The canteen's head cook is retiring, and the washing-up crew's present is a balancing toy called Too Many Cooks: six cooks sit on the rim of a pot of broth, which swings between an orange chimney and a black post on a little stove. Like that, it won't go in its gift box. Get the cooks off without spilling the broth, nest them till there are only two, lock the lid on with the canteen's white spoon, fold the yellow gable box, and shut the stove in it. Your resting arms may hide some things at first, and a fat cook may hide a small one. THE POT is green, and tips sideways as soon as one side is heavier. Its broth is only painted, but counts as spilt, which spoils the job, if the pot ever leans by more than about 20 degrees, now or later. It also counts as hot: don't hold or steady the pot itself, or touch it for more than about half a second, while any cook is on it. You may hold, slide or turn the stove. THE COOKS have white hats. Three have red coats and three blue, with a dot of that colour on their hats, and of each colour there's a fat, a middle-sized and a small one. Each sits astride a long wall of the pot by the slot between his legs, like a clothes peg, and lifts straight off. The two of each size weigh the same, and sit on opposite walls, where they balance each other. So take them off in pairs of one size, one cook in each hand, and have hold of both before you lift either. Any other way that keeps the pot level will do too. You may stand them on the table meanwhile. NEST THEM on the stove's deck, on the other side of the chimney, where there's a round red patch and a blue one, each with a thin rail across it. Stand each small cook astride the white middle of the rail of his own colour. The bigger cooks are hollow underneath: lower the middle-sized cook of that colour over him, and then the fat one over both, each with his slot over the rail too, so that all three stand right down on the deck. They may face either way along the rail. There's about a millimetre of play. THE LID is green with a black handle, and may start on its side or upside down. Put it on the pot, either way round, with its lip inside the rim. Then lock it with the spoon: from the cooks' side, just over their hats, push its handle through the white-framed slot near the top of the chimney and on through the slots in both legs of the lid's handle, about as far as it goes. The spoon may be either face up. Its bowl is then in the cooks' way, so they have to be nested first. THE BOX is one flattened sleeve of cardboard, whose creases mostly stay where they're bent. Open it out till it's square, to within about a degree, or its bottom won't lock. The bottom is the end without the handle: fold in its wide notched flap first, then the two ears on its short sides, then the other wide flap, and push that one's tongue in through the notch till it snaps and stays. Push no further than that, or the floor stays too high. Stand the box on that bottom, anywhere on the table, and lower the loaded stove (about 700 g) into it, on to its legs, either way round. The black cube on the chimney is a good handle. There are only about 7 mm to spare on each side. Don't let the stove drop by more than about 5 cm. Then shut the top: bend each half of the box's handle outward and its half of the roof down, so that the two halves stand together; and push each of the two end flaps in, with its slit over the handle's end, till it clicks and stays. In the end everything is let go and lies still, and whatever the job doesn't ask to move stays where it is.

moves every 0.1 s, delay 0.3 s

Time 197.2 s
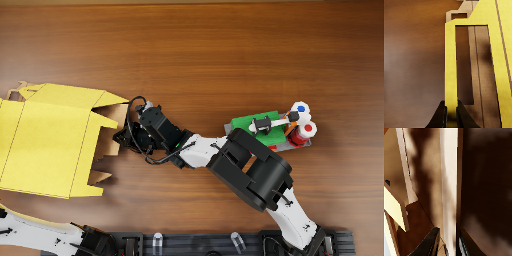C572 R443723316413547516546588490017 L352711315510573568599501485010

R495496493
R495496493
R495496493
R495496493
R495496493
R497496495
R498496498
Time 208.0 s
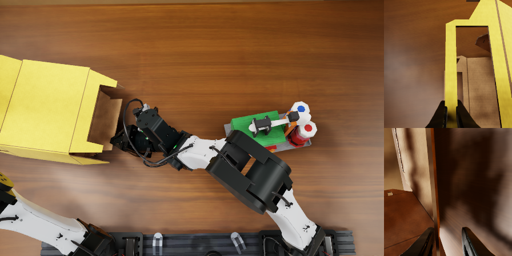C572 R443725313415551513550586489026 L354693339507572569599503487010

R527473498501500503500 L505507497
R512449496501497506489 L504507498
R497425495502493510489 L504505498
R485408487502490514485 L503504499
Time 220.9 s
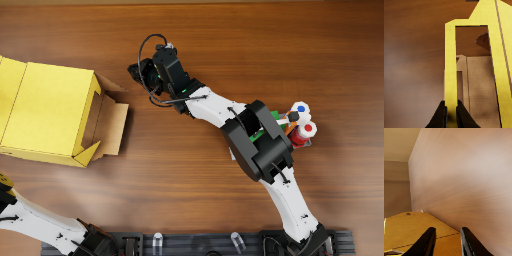C572 R452714366426546549546588487024 L356695339510573568599501485010

R479507490502498498500
R489503496
R495501499
R496500498
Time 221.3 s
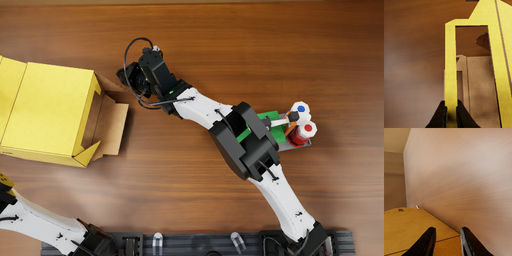C572 R443718363424547545547587489024 L356695339510573568599501485010

R496501497
R496501497
R496501497
R496501497
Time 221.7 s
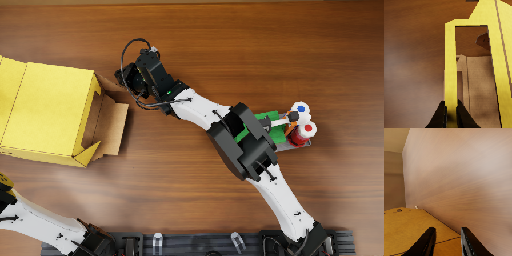C572 R443718364425547546548587489024 L356695339510573568599501485010

R496500497
R498500498
hold
hold
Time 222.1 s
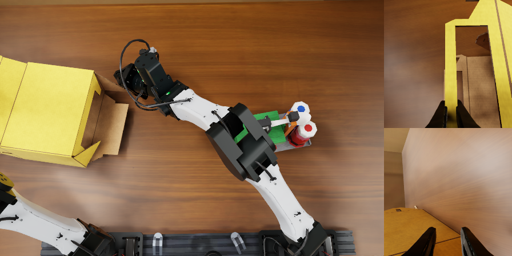C572 R442718363425547546548587489024 L356695339510573568599501485010

hold
R497500489
R493500478
R489502468
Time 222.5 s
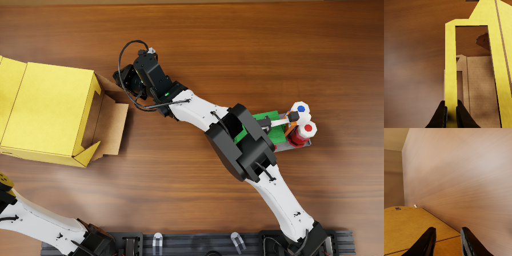C572 R442718363425547546549587490024 L356695339510573568599501485010

R488500462
R486490466
R485481471500502503500
R483476478500502503500
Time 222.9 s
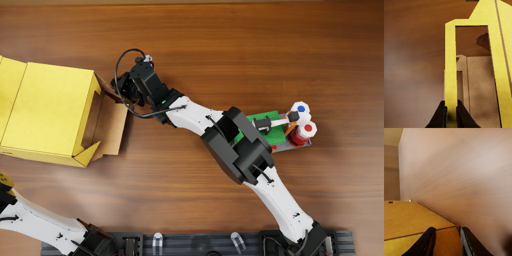C572 R438724355426549545551586491024 L356695339510573568599501485010

R480476481500502504500
R475475484499500504500
R469474485500499505500
R474475489500498506500
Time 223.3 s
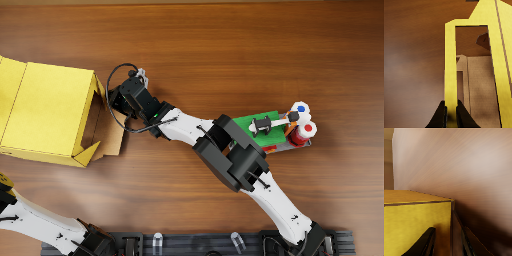C572 R435725350428551548553584490024 L356695339509573568599501485010

R484485492499498505500
R511490487497497503491
R531487480495495502491
R547483472493493501488
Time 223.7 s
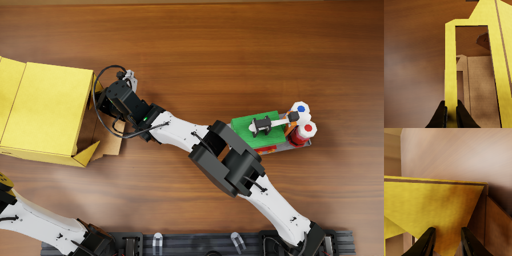C572 R428719346426548548550586492024 L356695339509573568599502485010

R550465473495491504492
R548461474498493505500
R545470468499494503500
R539487460498495500500
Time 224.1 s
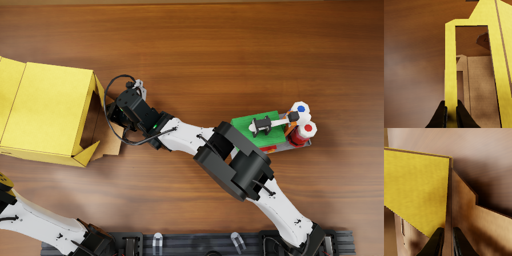C572 R439722338426553541554584488006 L356695339509573568599502485010

R536498458497495498500
R523505468496494498500
R510509477496491499500
R500510485496491501495
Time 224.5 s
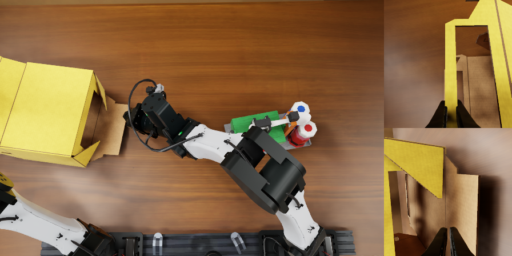C572 R453718328425555538555583488006 L356695338509573568599501485010

R498515487495491500495
R497519490495494500500
R495518493496495500500
R493511497498497502500
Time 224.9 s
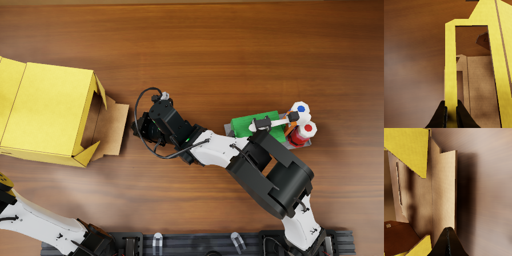C572 R455721324424556532556582489000 L356695338509573568599501485010

R491506499500497503500
R493502498499498502500
R495500496499498502500
R496496495499498502500
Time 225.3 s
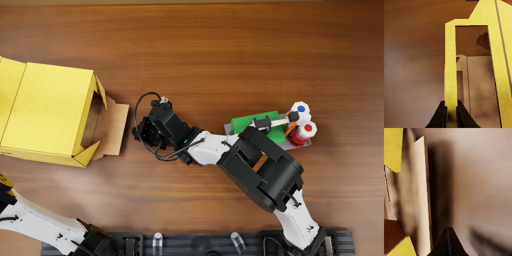C572 R454727323424558529558581488000 L356695338509573568599501485010

R496496496499498502500
R497497496
R497496496
R498497496
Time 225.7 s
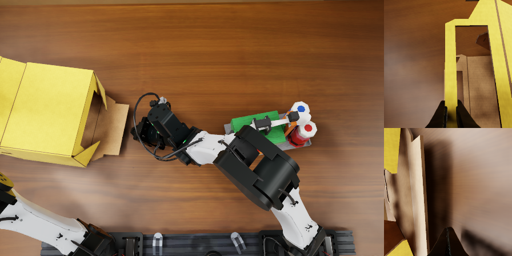C572 R453728324424558529558581489000 L356695338509573568599501485010

R498497497
R499497498
R499498499
hold
hold
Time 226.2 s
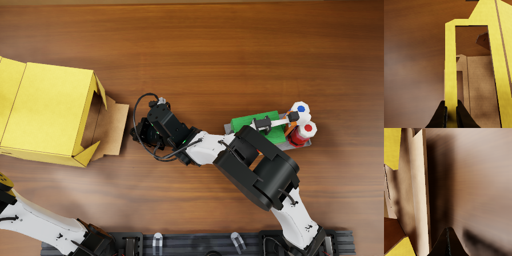C572 R452728323423558527557581489000 L356695338509573568599501485010

hold
R495500496500499500500
R489502492501497501500
R487503494501497501500
R488505498
R491507502
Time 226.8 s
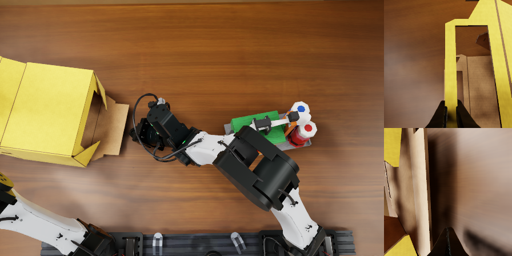C572 R451727321422557526556582490000 L356695338509573568599501485010

R490506503
R489504502
R488502502
R489492503500501501500
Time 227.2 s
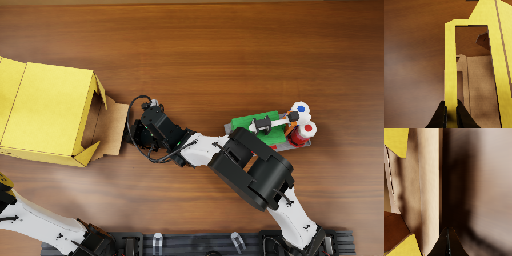C572 R447728321421555525555583492000 L356695338509573568599501485010

R489482504501501503500
R490479504501501504500
R490476504501501505500
R487472504502501507500
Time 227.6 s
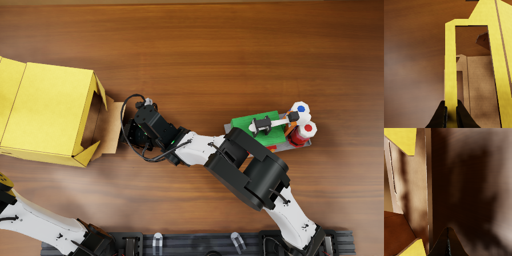C572 R443726321420554524554584492000 L356695338509573568599501485010

R485468504502501509500
R479472504502501510500
R474479504501500511500
R469482504501500511500
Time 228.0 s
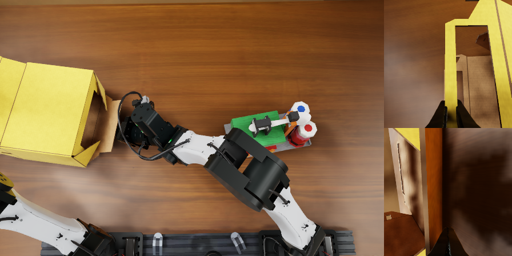C572 R440722322418551525551586492000 L356695338509573568599501485010

R469492503500500509500
R471496503499500506500
R471495503500500505500
R476497502500500503500
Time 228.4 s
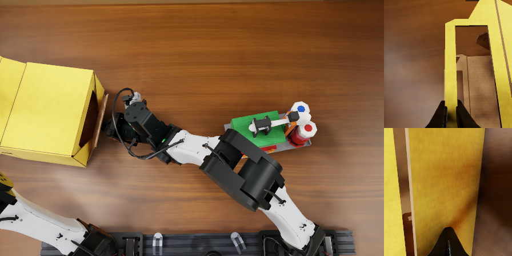C572 R432717324413541526541591494000 L356695338509573568599501485010

R480498501
R481499501
R480500500 L504500502
R480500499 L507500503
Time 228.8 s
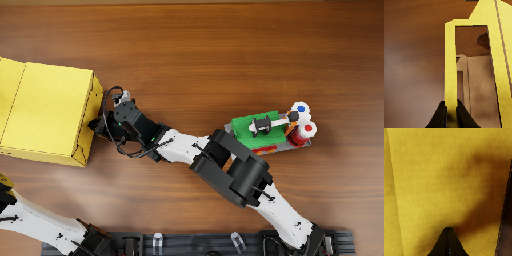C572 R424716325411538525537593493000 L355695338508573568599502486010

R480501499 L508500504
R487501504501502501500 L509501504
R496500510501503501500 L509501504
R499500509501503501500 L509501504
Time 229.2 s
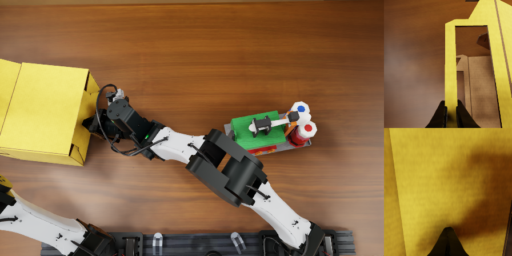C572 R420716326411538525537593493000 L353695337506573568599503488010

R499500508501503501500 L509501504
R499500508501503500500 L508501504
R499500508501503500500 L508500504
R499500508501503500500 L508500504
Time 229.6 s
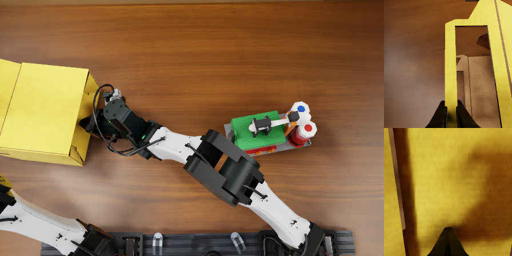C572 R419716326411537525537593493000 L353695337506573568599503488010

R499500508501503501500 L508500504
R499500508501503501500 L508500504
R500500507 L507500504
R500501507 L507500504
R505500507 L507500504
R510501505 L507500504
R515502503 L507500504
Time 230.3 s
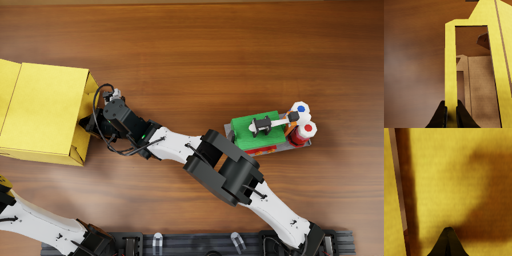C572 R419716326410537525536593492000 L353695337506573568599503488010

R520505500 L506500504
R523505497499501497500 L506500504
R524501497499501497500 L504500504
R523496497 L500500502
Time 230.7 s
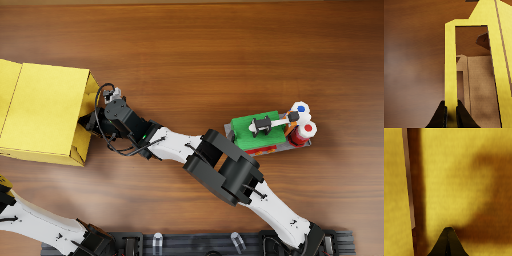C572 R420716327410534526534594493000 L354695337508573568599502487010

R522493497 L497500500
R531489498503505499500 L495500498
R541486499505509499500 L495500498
R545485501505512499500 L495500498
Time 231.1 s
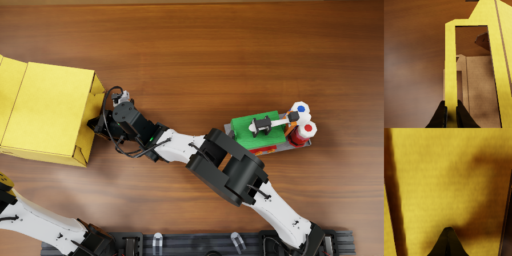C572 R424718326411537527536593492000 L357695339510573568599500485010

R545484506506514498500 L495500498
R539487508505513498500 L495500498
R533490508505512498500 L495500498
R526493507504509498500 L495500498
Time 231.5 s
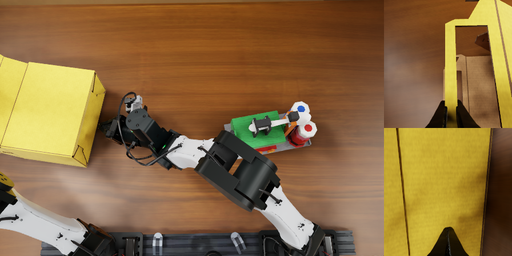C572 R435716324413535535535593492000 L357695339511573568599500484010

R522495506503507498500 L495500498
R517494504502505498500 L496500499
R514493504502504499500 L497500500
R513492503502503499500 L498500500
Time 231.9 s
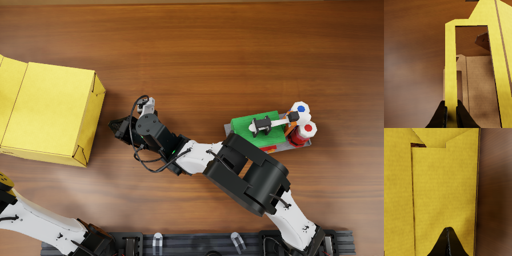C572 R441715325417535543535593493000 L357695339511573568599500484010

R512493502 L498500500
R512494502
R509494503
R506497502
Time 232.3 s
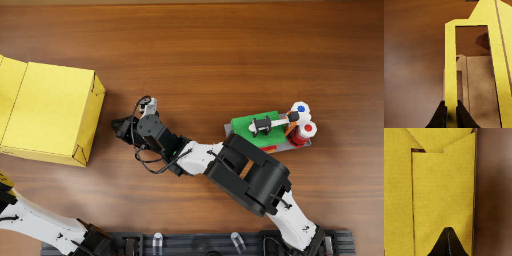C572 R442714325417535545535593492000 L357695339510573568599501484010

R503501500
R501502499
hold
hold
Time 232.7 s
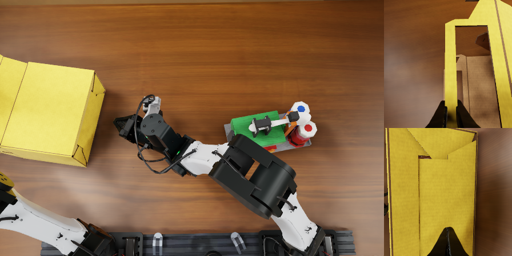C572 R444712326418534546535593493000 L357695339510573568599501485010

hold
R517486499505499497500
R534472499511497493500
R546457501517496492500 L506492501501500504492
R546449501521494492500 L512483502501501507492
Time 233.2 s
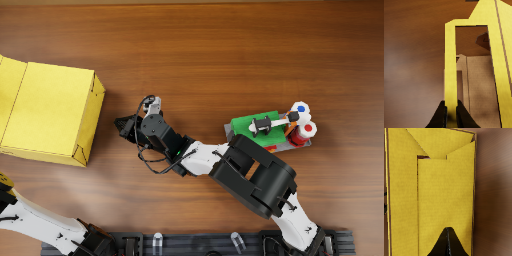C572 R445713325419535546536593494000 L357695339510573568599501485010

R544454494521493490500 L519476501501501508492
R542460488521492489500 L527469503502503509492
R540461483521492489500 L529467504502504510492
R539460480521492488500 L530470503502503509492
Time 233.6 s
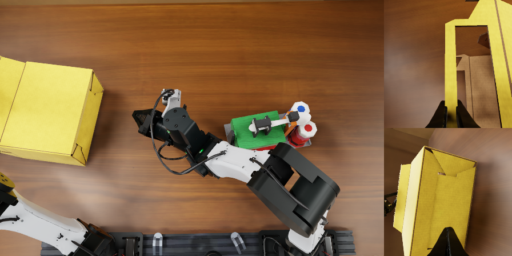C572 R463697327422534553545589510000 L356693339505573568599507486010

R538459478522493488500 L531471502502503510492
R538458478522493489500 L534471502502503511492
R538459479522493489500 L538469501503504512492
R538461480521493488500 L541468501503504513492
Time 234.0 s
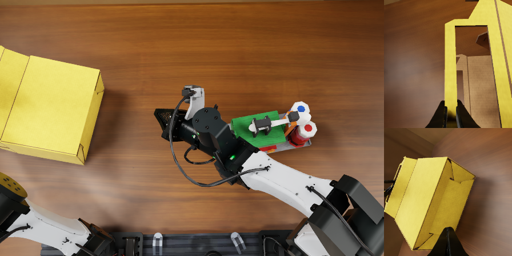C572 R477684322424533555554580527000 L362684341499572570597518483010

R538463478522493488500 L543468500503504514492
R538464477522493488500 L545469499503503515492
R539469474522494487500 L547471497503503517492
R540474473522494487500 L548472496504503517492
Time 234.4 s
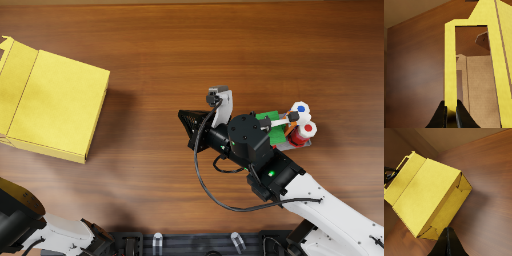C572 R494666315425528560562563547000 L374673342490568573592535480010

R542478471522494487500 L549475494504503517492
R543484469522494486500 L549478492503502517492
R543487467522493485500 L549482491503501518492
R542487466522493485500 L548483490504501518492
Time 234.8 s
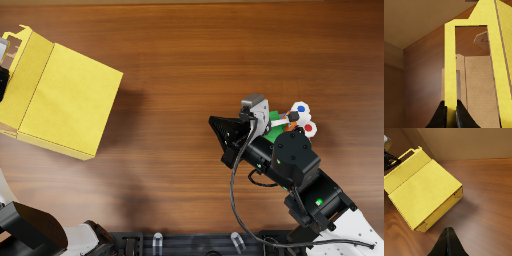C572 R512654306428523566568542560000 L389662343481561577582553478010

R533488469520491486500 L547487487504500518492
R523485471518489488500 L546490486504500518492
R511482474515487491500 L545492485504499519492
R502478475514485493500 L544494484504498519492
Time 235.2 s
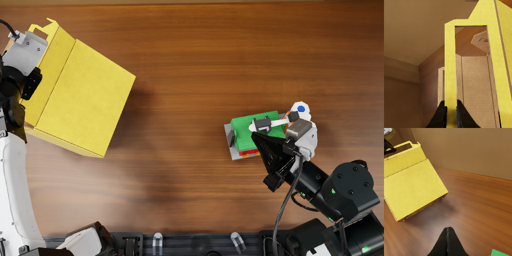C572 R532651297435519573576518563000 L408654342475552582569569478010

R494480478511484496500 L541497482505497519492
R492482482509486497500 L537499481505497518492
R490484486507487499500 L535502480504496518492
R490485489505490500500 L534504480504496518492
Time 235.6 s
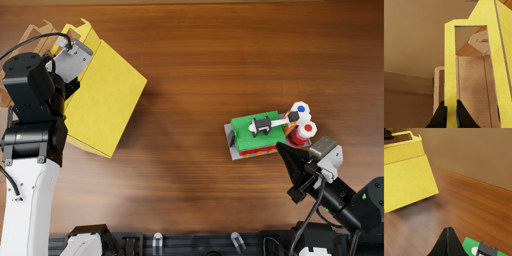C572 R539650293436519575577506564000 L425651340472542587555581479010

R491487492503492501500 L531506480504496517492
R493488494502494501500 L527508479504495517492
R494489495501495501500 L525511480504495516492
R494489495501495501500 L526513480503495515492
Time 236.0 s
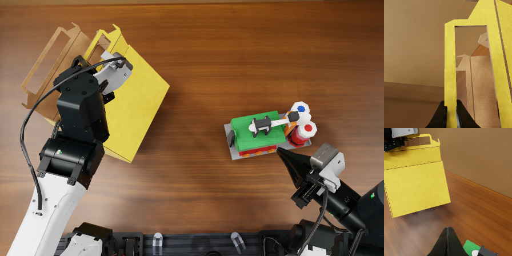C572 R538649290432517571572501569000 L441650336470530591540590484010

R496492497500496501500 L524516481502496514492
R498497500 L523518482502496514492
L521521484501496514492
L520524485499497515492
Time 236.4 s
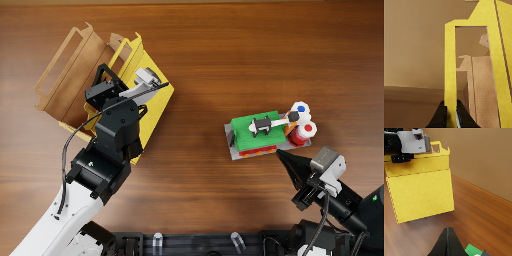C572 R537646289429515569570499572000 L455650331467516593524597492010

L519525486499497515492
L519526487498498515492
L518527488497498515492
L515526488497498515492
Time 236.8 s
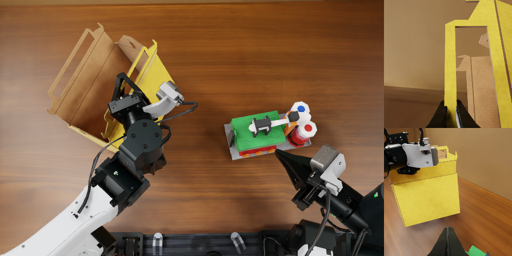C572 R536646289428515568569500573000 L463652327465505594516599501010

L510523490496498513492
L507521492495499512492
L502516494495499509492
L501513496496499507492
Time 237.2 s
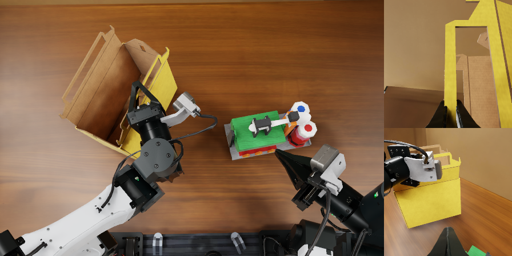C572 R536646289428515568569500573000 L470655324465499594508600504010

L500512497497499505492
L501512497497500505492
L501512497497500504492
L501512497497500504492
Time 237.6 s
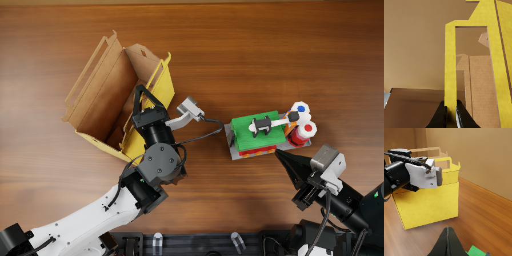C572 R536646289428515568569500573000 L470656324464499593503600503010

L501509497498500503492
L500506498
L500506499
L499505499
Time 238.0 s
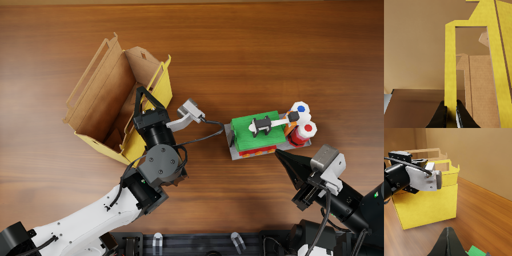C572 R536646289428515568569500573000 L471658323464499593500600501010

L499505500
L499504500
L498504500
L498503500
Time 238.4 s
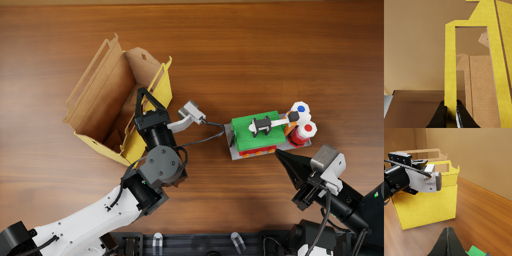C572 R536646289428515568569500573000 L471658323465499594499600501010

L498503500
L503505498
L507506497
L510508496
L510508495501500500492
L509508495
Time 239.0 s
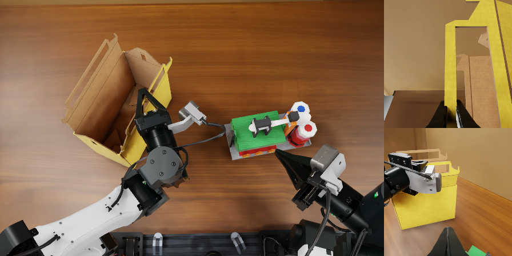C572 R536646289428515568569500573000 L472659322465499594499600501010

L510507495
L510506496
L510505496
L509506497
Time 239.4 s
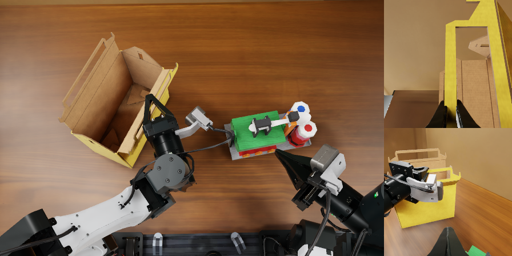C572 R536646289428515568569500573000 L475663321465498594499600501010

L509507497
L506503498
L505499499
L503495500
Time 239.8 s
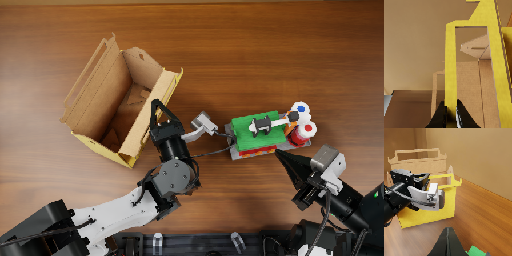C572 R536646289428515568569500573000 L478667319465498593499600502010

L503494500
L503494500
L503494500
L503494501
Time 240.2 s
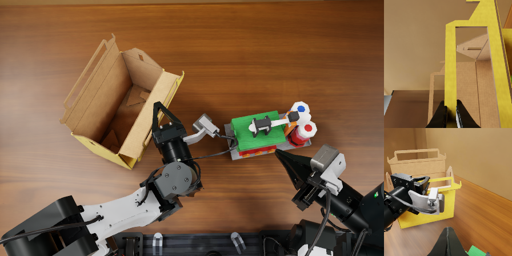C572 R536646289428515568569500573000 L478668319464498593498600501010

L503494501
L503494501
L502495501
L502495501
L502495501
L502495501
L502495501
L501496500
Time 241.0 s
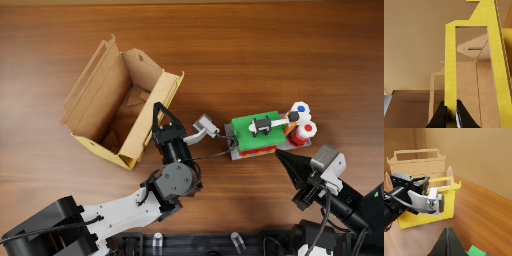C572 R536646289428515568569500573000 L478668319464498593497600501010

L501498500
hold
hold
hold
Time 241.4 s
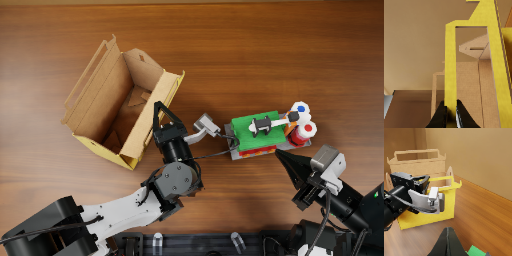C572 R536646289428515568569500573000 L479667319464498593497600501010

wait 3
L500499500500500498523
L500499500500500498523
L499498500500500498516
L499500500
L503502491500504501500
L507504482500507501500
L508507475499510503500
